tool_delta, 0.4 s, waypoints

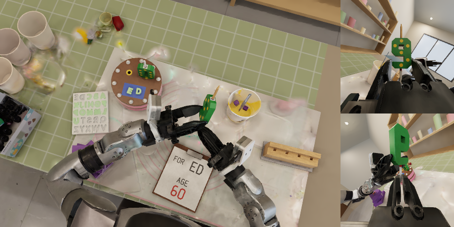R 73 777 165, -61 -8 79, 64 54 55, 4. L 70 743 191, 94 -27 20, 5 -48 -88, 40. Camera 924, 0 97 25, 100 0 0

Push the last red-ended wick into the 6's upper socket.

R511500503500500500496 L499500500500500500460
